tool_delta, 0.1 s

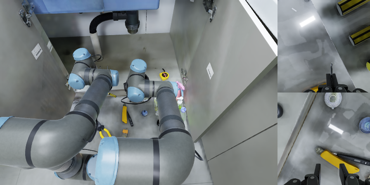R -58 869 524, -17 99 2, 55 11 -83, 33. L -225 854 569, 15 99 -1, 38 -5 92, 3. Camera 1007, 0 84 55, 100 0 0

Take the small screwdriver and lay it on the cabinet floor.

R500500488500500500499 L534528487515504534498
